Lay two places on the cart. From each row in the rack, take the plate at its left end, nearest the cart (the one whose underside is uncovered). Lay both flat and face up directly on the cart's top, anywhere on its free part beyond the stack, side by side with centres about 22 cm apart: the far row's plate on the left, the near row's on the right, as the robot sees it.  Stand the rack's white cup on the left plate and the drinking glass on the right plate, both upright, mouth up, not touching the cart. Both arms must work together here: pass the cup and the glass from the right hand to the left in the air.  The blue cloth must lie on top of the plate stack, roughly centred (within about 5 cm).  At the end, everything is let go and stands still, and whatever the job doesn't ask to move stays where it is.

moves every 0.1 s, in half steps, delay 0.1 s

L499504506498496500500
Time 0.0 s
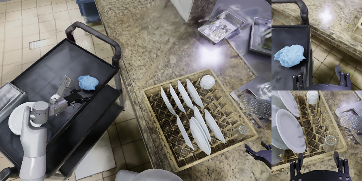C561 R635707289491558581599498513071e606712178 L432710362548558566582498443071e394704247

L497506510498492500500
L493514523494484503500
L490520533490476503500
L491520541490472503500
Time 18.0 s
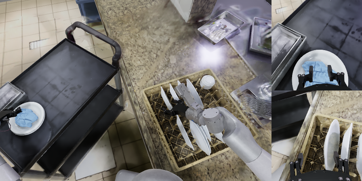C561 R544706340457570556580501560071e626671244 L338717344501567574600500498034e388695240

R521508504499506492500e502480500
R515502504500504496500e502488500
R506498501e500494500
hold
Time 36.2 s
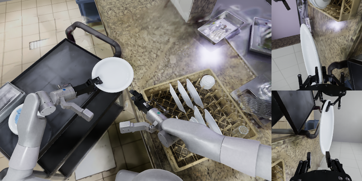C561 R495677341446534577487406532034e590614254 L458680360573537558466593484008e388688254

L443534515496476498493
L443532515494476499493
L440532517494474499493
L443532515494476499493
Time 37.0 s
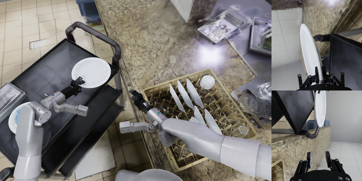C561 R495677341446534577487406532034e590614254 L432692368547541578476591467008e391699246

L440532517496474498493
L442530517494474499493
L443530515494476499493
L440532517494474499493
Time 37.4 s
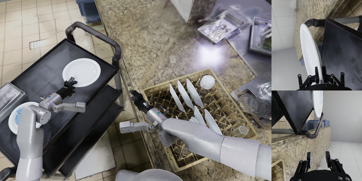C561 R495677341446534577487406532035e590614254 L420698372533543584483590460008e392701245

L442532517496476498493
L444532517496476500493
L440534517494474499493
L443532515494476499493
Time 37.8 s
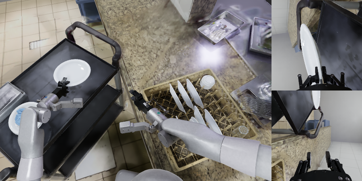C561 R495677341446534577487406532035e590614254 L407704375517546587492589455008e392702244

L444530517496476498493
L440530519496474500493
L444530517496476500493
L444526517496476500493
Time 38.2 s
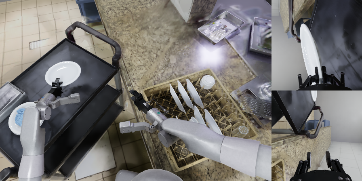C561 R495677341446534577487406532035e590614254 L395711379501549587501587451008e393702246

L440528519496474500493
L442526519496476500493
L444526519496476498493
L440526519496474500493
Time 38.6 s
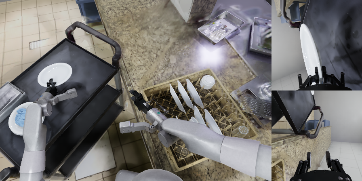C561 R495677341446534577487406532035e590614254 L382717382486552584511586449008e393702250

L444524519496476500493
L447530516496478500493
L445536516496478500493
L465530512496484500493
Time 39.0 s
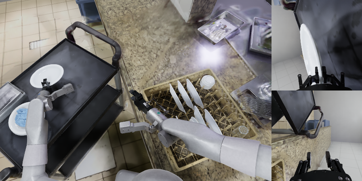C561 R495677341446534577487406532035e590614254 L370723385471554579519584450008e395702255

L479534510498490500493
L481542510498490500493
L486538504498494498493
L496530502
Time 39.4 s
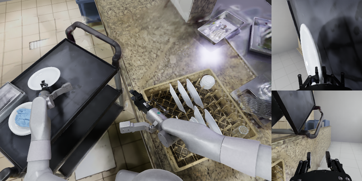C561 R495677341446534577487406532035e590614254 L364731387465556575524583450008e398703259

L500532502
L502540498
L504530500
L502522500
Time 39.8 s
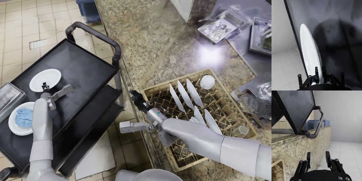C561 R495677341446534577487406532035e590614254 L364737388465555575525583451008e399705260

L504520500
L502518500
L504518500
L504518500
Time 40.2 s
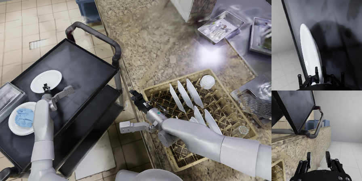C561 R495677341446534577487406532035e590614254 L364740388465555575525583451008e400706260

L504516500
L502514500
L502508500
L504504500
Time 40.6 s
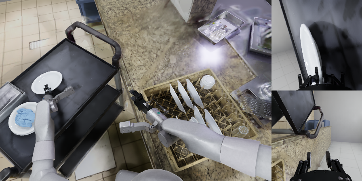C561 R495677341446534577487406532035e590614254 L364742387465555575525583450008e400707260

L504502502
L504502502
L504500500
hold
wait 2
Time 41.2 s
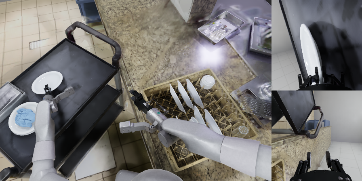C561 R495677341446534577487406532035e590614254 L364743387465555575524583450008e400707260

hold
L500500500500498500507
hold
hold
hold
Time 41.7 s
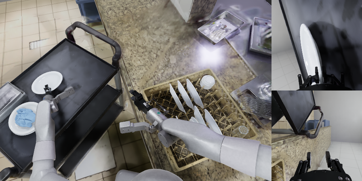C561 R495677341446534577487406532035e590614254 L364743387464555575524583450008e401707260

hold
L502500500500500500514
L500500500500500500507
hold
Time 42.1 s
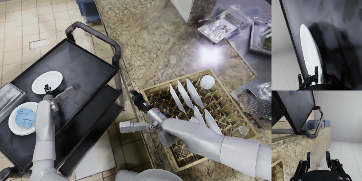C561 R495677341446534577487406532035e590614254 L364742388464555575524583451014e401707260

L498504498
hold
hold
hold
L500502500498500500511
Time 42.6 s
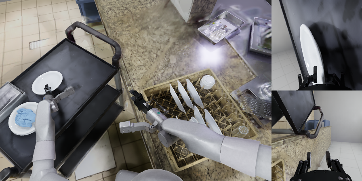C561 R495677341446534577487406532035e590614254 L364742388464555575524583451015e401707260

L500502500498500500511
L500500500500500500508
hold
hold
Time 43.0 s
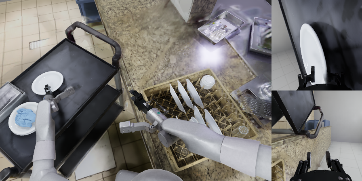C561 R495677341446534577487406532035e590614254 L364743388464556575524583450026e401707260

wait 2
L504498496500500500507
L507498491500500500507
L512500481500500500505
L513502472
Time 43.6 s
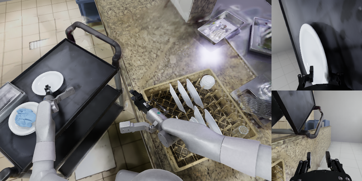C561 R495677341446534577487406532035e590614254 L365742386464555575525583450032e400708258

L514502468
L514502468
L515486470
L515474470
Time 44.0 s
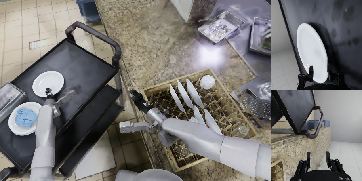C561 R495677341446534577487406532035e590614254 L368742381464555575525583451033e398708252

L513448474
L511432477
L508426481
L508436483
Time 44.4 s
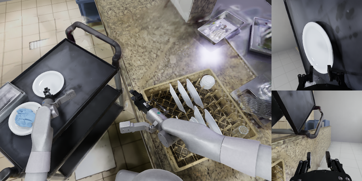C561 R495677341446534577487406532035e590614254 L371731376464555575525583451033e395705248

L505466489
L502490496
L502506496
L502504498
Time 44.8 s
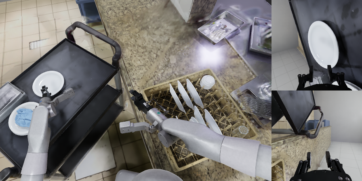C561 R495677341446534577487406532035e590614254 L371724374464555575524584451033e393703247

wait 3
R498498498500498500500e502498498
R491494493500492498500e506500495
R484490484500482498500e513500490
R481484478502472496500e519500488
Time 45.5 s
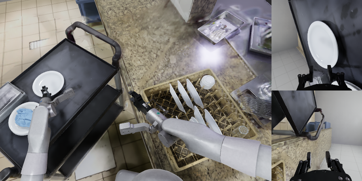C561 R493678340443535574484407532035e591614254 L372724374464555575524583450033e393703247

R485486472501466492500e524500483
R494492462502462486500e528502481
R507504453503458477500e532504478
R528518448505456469500e535506476
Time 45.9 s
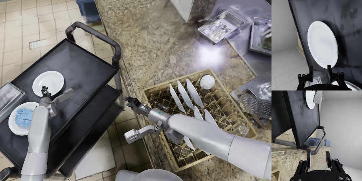C561 R490677331428541556467409524035e595614251 L372724374464555575524583450033e393703247

R552532448504454461500e535506474
R579546451505456453500e535508472
R606556460506462445500e535508472
R629560469507466441500e535510472
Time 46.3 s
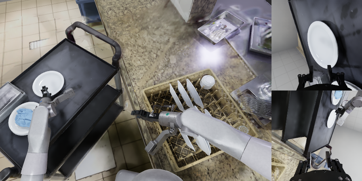C561 R502687319430564532434425505035e602616246 L372724374464555575524583450033e393703247

R647556481507470441500e533510472
R660548490505474441500e529510475
R661538498506480443500e526510477
R649524503504486449500e522510479
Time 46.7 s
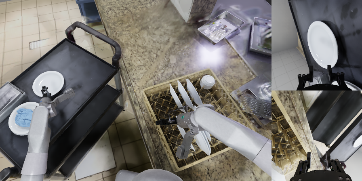C561 R532700314459588522409461484035e608618241 L372724374464555575524583450033e393703247

R627514506503488457500e518508484
R597504507504492467500e515506486
R559500503502498482500e509504491
R524498501501500494500e503502494
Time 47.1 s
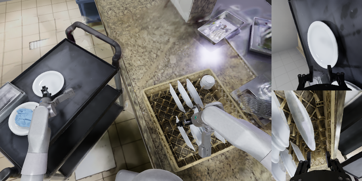C561 R555704314483596521404489476035e611619238 L372724374464555575524583450033e393703247

R508496503
R502496502
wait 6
R500502496
R501504492500498498500
R500510484502496498500
